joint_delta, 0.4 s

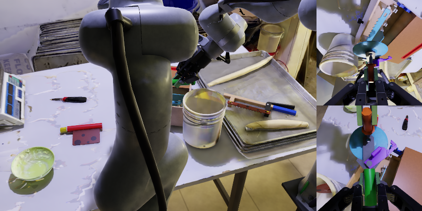R joints 17 16 4 -121 67 133 -123, 530 36 191, -1 74 -67, 100 5 4, 25. L joints 30 -3 -39 -127 -38 127 -78, 523 120 274, 5 -47 -88, 100 4 4, 14. Camera -482 407 966, 74 -22 -64, -29 -96 -1

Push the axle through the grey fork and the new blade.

R499499501498500500500475 L502515501504502494500486
